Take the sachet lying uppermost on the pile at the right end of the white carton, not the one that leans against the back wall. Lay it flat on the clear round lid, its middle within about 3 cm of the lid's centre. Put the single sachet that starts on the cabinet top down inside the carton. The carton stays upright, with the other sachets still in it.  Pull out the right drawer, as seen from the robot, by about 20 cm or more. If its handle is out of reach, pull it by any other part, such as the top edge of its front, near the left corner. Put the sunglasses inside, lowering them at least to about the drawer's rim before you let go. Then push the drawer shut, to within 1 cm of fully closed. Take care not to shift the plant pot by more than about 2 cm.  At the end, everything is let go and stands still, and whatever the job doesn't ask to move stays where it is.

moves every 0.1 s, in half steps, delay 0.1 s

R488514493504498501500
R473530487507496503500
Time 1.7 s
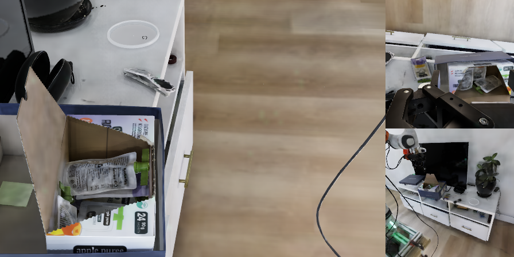C539 R516587442496600496500496400086e631479441

R439568470514492508500
R410600456522490511500
R386630445528488511493
R371644434530486512493
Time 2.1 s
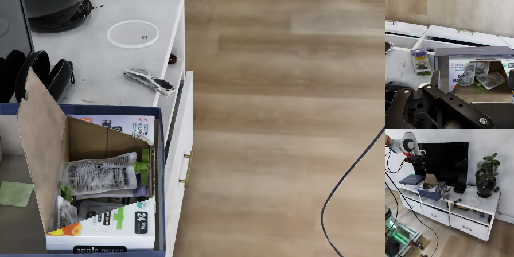C539 R509595438491600503505503400085e624480440

R359648432529486514492
R352648433529486514500
R350648434529486514495
R346646437530486516500
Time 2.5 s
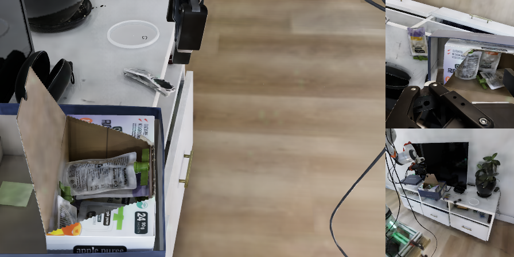C539 R490618427483597519513521403076e597489437

R356634446528488515500
R366622452526488515500
R391590466521492512500
R412564478517494511500
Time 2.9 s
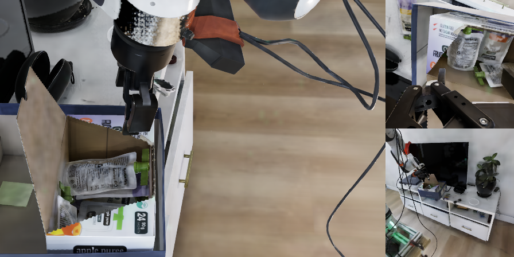C539 R476635419477593528518532407073e579501432

R439532491512498509500
R461510502509500506500
R476498508507500505500
R484494509505500504500
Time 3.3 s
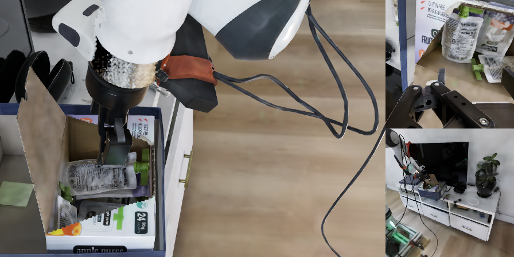C539 R468641416474591530519536409073e572509428

R490496509506500502500
R493498508
R495500507
R496502505
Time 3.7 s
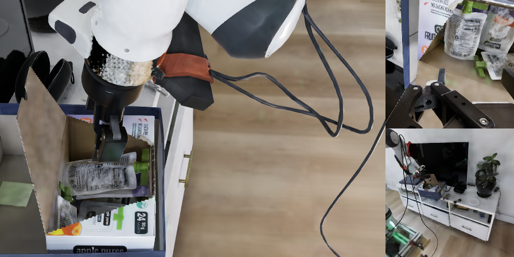C539 R467641417473591531519537409073e572509428

hold
hold
hold
hold
